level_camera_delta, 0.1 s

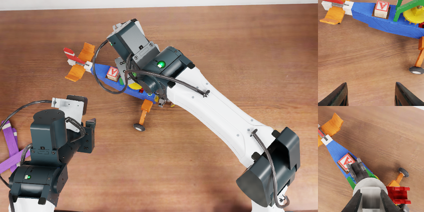R -66 662 377, -25 78 58, 92 -1 40, 18. L -198 719 233, 11 71 70, 99 -2 -14, 49. Camera 904, -1 93 36, 100 1 0

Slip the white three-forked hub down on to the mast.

R499486503503500504482 L500500500500500500501
